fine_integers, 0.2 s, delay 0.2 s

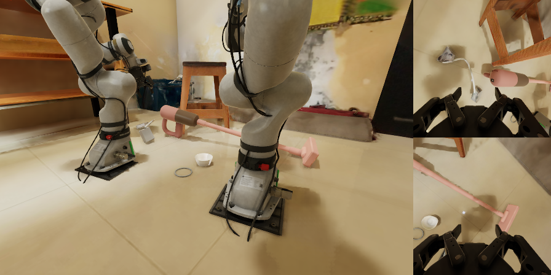R 303 -278 284, 20 -10 -98, 46 -87 18, 89. L 357 432 260, 17 -28 -94, 15 -94 31, 89. Camera -586 -405 415, 86 39 -34, 41 -91 0
30348,-27778,28387,28896,7426,2500,8920,35695,43243,26009,28196,2459,2168,8920

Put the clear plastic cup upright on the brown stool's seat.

28003,-23477,23806,27388,10324,170,8920,36524,45210,20599,26870,3179,477,8920
